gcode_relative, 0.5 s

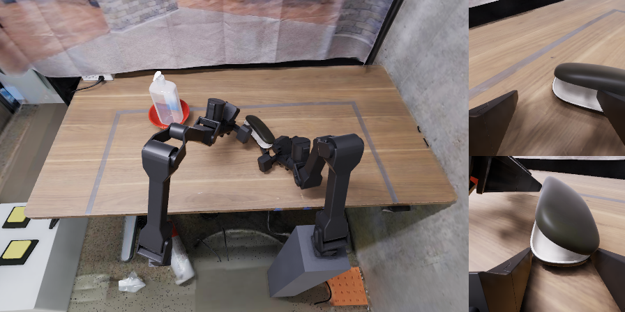R 384 -128 12, 80 47 -37, 51 -86 1, 58. L 480 -22 53, 62 -61 -50, -70 -71 0, 86. Camera -191 41 834, 55 -3 -84, -6 -100 0

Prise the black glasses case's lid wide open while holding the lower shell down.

T1 G91 G1 X-0.2 Y0.0 Z0.4 A0.0 B0.0 C0.0 S44.5
T2 G91 G1 X9.5 Y-16.6 Z22.5 A0.0 B0.0 C0.0 S86.0
